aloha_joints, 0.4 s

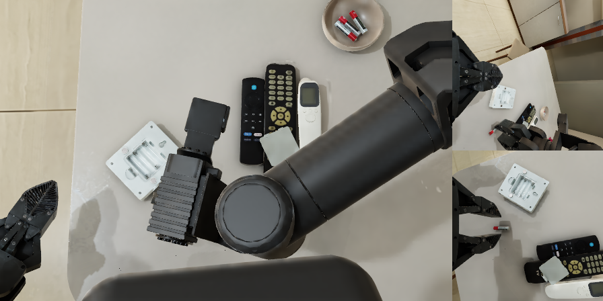R joints -77 -16 116 -131 -159 -46 -73, 201 27 44, 0 0 -100, -25 -97 0, 40. L joints 80 30 18 -146 14 1 -7, 225 224 126, 80 -36 -47, -45 -89 -9, 0. Camera 147 5 869, 18 -3 -98, -1 -100 2
[1.391, 0.527, 0.313, -2.547, 0.236, 0.021, -0.116, 0.00, -1.352, -0.284, 2.026, -2.283, -2.769, -0.802, -1.269, 0.37]

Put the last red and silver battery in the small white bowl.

[1.391, 0.527, 0.313, -2.547, 0.236, 0.021, -0.116, 0.00, -1.325, -0.274, 2.056, -2.243, -2.756, -0.786, -1.238, 0.37]
